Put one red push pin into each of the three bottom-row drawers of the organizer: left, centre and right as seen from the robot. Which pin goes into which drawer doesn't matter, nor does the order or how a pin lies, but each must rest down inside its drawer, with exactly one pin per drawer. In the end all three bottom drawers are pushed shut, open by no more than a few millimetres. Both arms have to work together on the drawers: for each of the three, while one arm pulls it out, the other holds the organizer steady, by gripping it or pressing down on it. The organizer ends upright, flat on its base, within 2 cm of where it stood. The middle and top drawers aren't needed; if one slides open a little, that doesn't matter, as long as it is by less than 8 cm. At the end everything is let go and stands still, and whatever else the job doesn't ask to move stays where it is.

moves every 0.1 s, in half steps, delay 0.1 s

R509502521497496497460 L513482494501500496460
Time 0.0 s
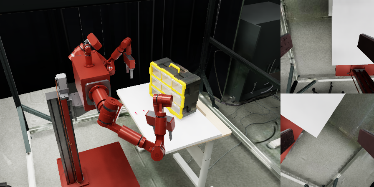C535 R529784542519598510584490447094e518762496 L471793739502600500536499407094e430768742

R516504541493492491460 L526464489504502491460
R525508577488484482460 L545436479505504483460
R533512601484478474463 L559414472505506476463e539440511
R533514612486476466474 L569402467507506473474e538428518
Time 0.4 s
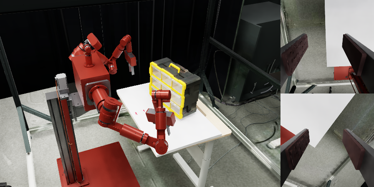C535 R533786554527596506587479455040e522760506 L478784736511599501535497406041e436763741

R529514615486476460490 L570400470509506473490
R527512614487474456500 L571398468509506473500
R523512615489472452500e489516591 L570398466509504473500
R520512611492472449500e479524578 L572400464507504473500e531424497
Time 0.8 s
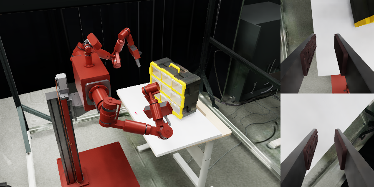C535 R540789578553585504582450474024e525759524 L493763729530595506531496405025e444748741

R516514610495470448500 L572400464507504473500e526424500
R514512605496466445500 L574402465509504473500
R511510601499464444500 L576404461509506471500
R507508595503462443500e450576491 L583418454511506472500
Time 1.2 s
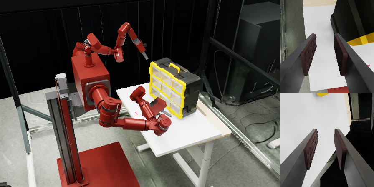C535 R544793601579558517560420494023e520765534 L508742721549587509527495404024e451734738

R506506593505460444500e404634449 L589432445510504474500
R501512582506462447500 L592464438511504478500e532492435
R500512580506462447500 L593490434512504481500e530512430
R500508560504472458500e421562449 L571508447507502488500
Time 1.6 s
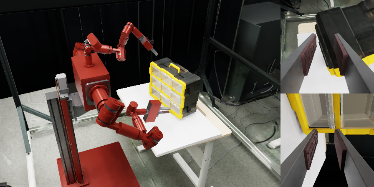C535 R545794621587521544522402503023e505783527 L528730709564576513524497403024e457728729

R497508540502480473500e447538470 L546510465506502491500
R499500519503490488500 L522506483
L507502494
R500496500
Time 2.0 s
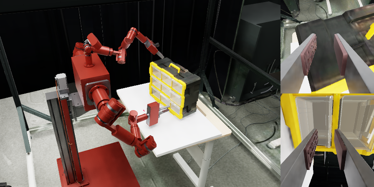C535 R545796628584506555504400504023e495791520 L536732702568572515522499403024e459730723

R500496500
R500496500
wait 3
R513500510 L499508502
R527500519 L499514504
R541500532e488506523 L500524504
R552502538e484508530 L500530504
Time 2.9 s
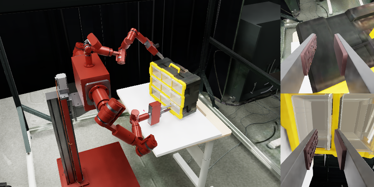C535 R549795631584506555504400503023e496790522 L536734703568572515523499403024e458731723

R540504529 L497526501e497530492
R526500521 L496518500e498526488
R515498510501500498476e478512511 L494514498
R505498504501500498476e464520505 L494512498
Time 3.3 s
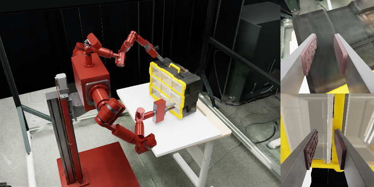C535 R557796636584505555504400503018e495791526 L536739703568572515522499403024e458736723

R500502500500500500489 L498508499
R500502500498500499489
R500500500498500499489
hold
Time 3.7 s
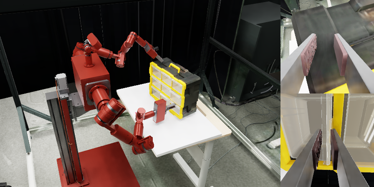C535 R557796636584505555504400502012e491793527 L535740703568572515523499403024e457738723

L496508499
L492516499
R479500487e461520491 L494516500
R458500475e442528477 L494514498
R434502456 L494512498
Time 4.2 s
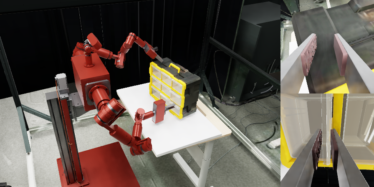C535 R555796635584505554505400503012e487795525 L535740703570570515522499402024e457739723

R417502445 L496510499
R425502450 L496510500
R440502461e436518466 L496510500
R467502480500500500514e447514483 L500498500
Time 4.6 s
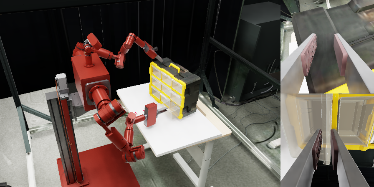C535 R540795625584505554505400503012e476799516 L535740703570569515522499402024e457740723

R490502494500500500511 L506484500
R497500501501500503505 L504490500
R500500500
hold
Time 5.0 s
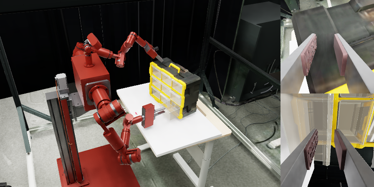C535 R537796623584505554503400505023e470801514 L535740703568572515523499403024e457738723

hold
hold
R481500488
R463500479
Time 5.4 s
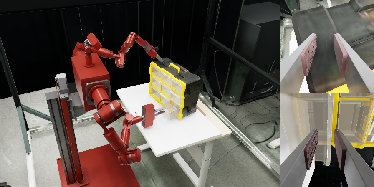C535 R536795623584505554504400504023e469801514 L535740703568572515523499403024e457738723

R448512490494500519500
R442522505490502537500e452510534
R443524529487500553500e462508578
R450530544485500563500
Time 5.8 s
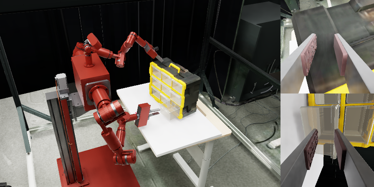C535 R526799622582524553522403510023e463802519 L535740703568572515523499403024e457738723

R454522550485496565500
R455518547484494567500
R458514546486492568500
R458512546487490566500e562448609
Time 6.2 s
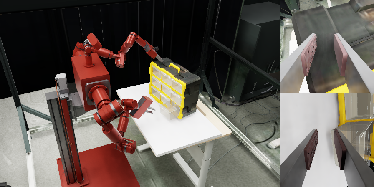C535 R517805631558565548564427522023e464798543 L535740703568572515523499403024e457738723

R459510544487490566500e577440591
R464508542487492566500
R462508541487492564500
R463508539486490561500e569434549
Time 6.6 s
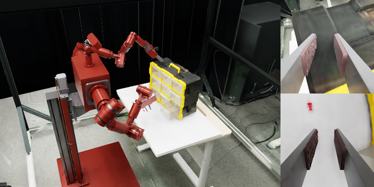C535 R508808639516589542589469532023e477786562 L535740703568572515523499403024e457738723

R471504529490492548500e568448525
R486500518494494532500
R492502510498498516500
R499498504
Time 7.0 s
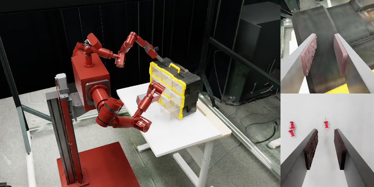C535 R503810645486592536593499538023e486777569 L535740703568572515523499403024e457738723

hold
hold
R491512516
R485526531
R485536533
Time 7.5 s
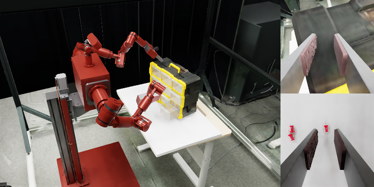C535 R502811647485592536593500538023e486776570 L535740703568572515523499403024e457738723

R486540529e509502495
R490530520e518500488
R498520510
R500512504500498500483
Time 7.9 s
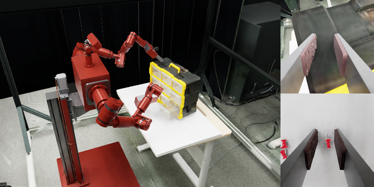C535 R500819653485592536593500538023e486777570 L535740703568572515523499403024e457738723

R500506500500498500483
R500502500500500500494
Re511498494
Re513498494
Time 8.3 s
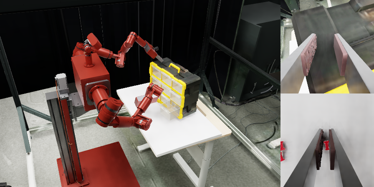C535 R499819653484592537592500539008e486776570 L535740703568572515523499403024e457738723

hold
hold
hold
hold
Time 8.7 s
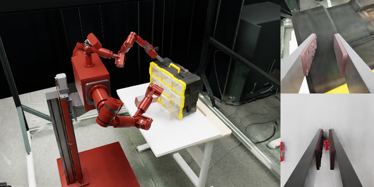C535 R500819653485592537592500538008e488776569 L535740703568572515523499403024e457738723

hold
hold
R502476494
R506454490500504500500
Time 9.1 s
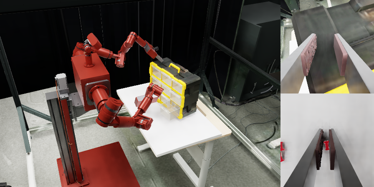C535 R499818653484592536592500539008e488776569 L535740703568572515523499403024e457738723

R529428475499526502500
R548414461500546504500
R565418451502562505500e542490476
R574426446501572507500e543488474
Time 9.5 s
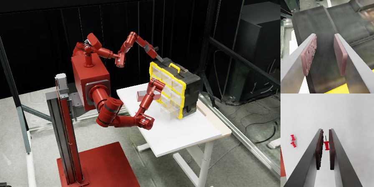C535 R507804646491592539599503514008e492774568 L535740703568572515523499403024e457738723

R581434442501576507500
R583438443501578509500
R589452445501580509500
R596460450501580507500
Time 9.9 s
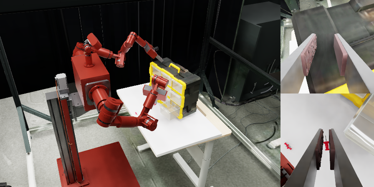C535 R524790635509591539590510458008e499771565 L535740703568572515523499403024e457738723

R591482461499572508500e531474493
R587500470498564510500e531474493
R563534489498538506500
R536558506497516501500
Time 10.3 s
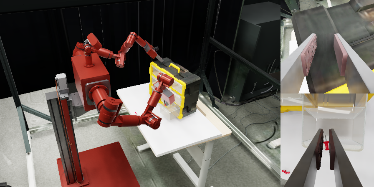C535 R542788627521593531558514420008e503767564 L535740703568572515523499403024e457738723

R518572514
R515576517
R512568513
R508558512
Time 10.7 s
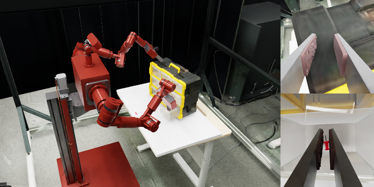C535 R547803630522593529554514417008e501771563 L535740703568572515523499403024e457738723

R504530506500500500516
R501510503500500500516e508500490
R500500500502498501507e509498493
R500498500
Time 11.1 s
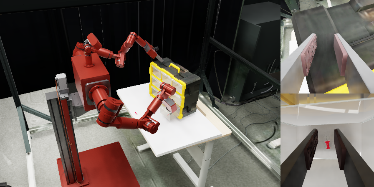C535 R548809631521593529554514417023e500773561 L535740703568572515523499403024e457738723

hold
hold
hold
hold
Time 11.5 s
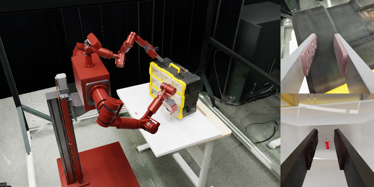C535 R548809631521593530554514417023e501773561 L535740703568572515523499403024e457738723

R496474494
R492448488
R487422484
R484404481
R458430475499502491500
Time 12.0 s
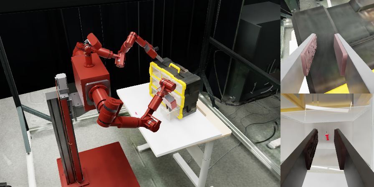C535 R546797628521593529554514417023e502770562 L535740703568572515523499403024e457738723

R433462469498502484500
R421516472498500478500
R424548480501502470500
R458566498504502469500e453574446
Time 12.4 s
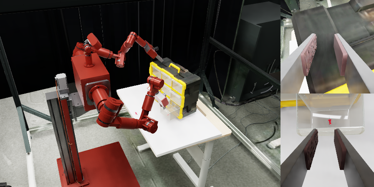C535 R532792622535589529554506416023e498775560 L535740703568572515523499403024e457738723

R495566517508500469500e467560437
R532542528512500470500 L498506499
R552516536516500472500 L496512500
R573506544520500467500 L496510500
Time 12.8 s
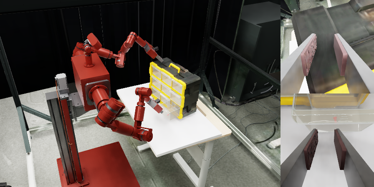C535 R533802627554577535555500416023e490787550 L535740703569571515522499403024e457738723

R583508551524500462500 L496510499e499512491
R579508549523500464500 L496508499e500510489
R571508544520500467500 L496506499
R548506530513500477500 L500498500
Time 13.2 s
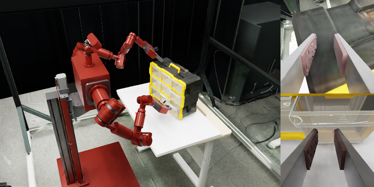C535 R550803638571553546554500416023e489791542 L535740703570570515522499402024e457740722

R529504518508498486500 L504490501
R510500506505498493500 L502494501
R497500497
R495502496
